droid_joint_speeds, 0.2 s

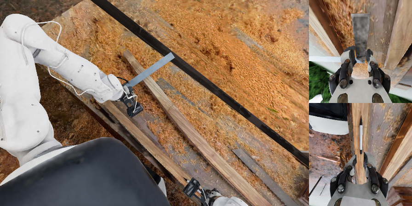R joints 20 -31 -54 -114 -46 -31 30, 275 -247 88, -6 20 -98, 98 20 -2, 20. L joints 10 -21 34 -116 71 -13 -40, 290 316 60, 28 -1 -96, -96 11 -27, 29. Camera 201 -5 1071, 16 20 -97, 78 -62 0

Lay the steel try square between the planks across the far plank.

[0.00, 0.00, 0.00, 0.00, 0.00, 0.00, 0.00, 0.83, 0.15, -0.43, -0.14, -0.10, -0.37, 0.42, -0.53, 1.00]
